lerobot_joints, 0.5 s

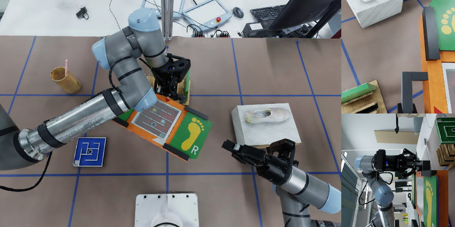R joints 3 -92 104 32 61 91, 280 -193 294, 50 87 1, -1 1 -100, 22. L joints -43 -148 -74 -95 -138 54, 509 -26 198, -23 -27 -94, -88 48 7, 15. Camera 191 -3 820, 35 -2 -94, -2 -100 2
{"right_j1.pos": 3.2, "right_j2.pos": -92.0, "right_j3.pos": 104.2, "right_j4.pos": 31.6, "right_j5.pos": 61.2, "right_j6.pos": 91.2, "right_grip.pos": 25, "left_j1.pos": -42.6, "left_j2.pos": -148.3, "left_j3.pos": -74.3, "left_j4.pos": -94.9, "left_j5.pos": -137.9, "left_j6.pos": 53.6, "left_grip.pos": 18}

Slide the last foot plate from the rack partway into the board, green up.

{"right_j1.pos": 3.1, "right_j2.pos": -91.9, "right_j3.pos": 104.1, "right_j4.pos": 31.6, "right_j5.pos": 61.2, "right_j6.pos": 91.1, "right_grip.pos": 26, "left_j1.pos": -41.0, "left_j2.pos": -145.0, "left_j3.pos": -75.8, "left_j4.pos": -101.0, "left_j5.pos": -135.0, "left_j6.pos": 44.1, "left_grip.pos": 0}
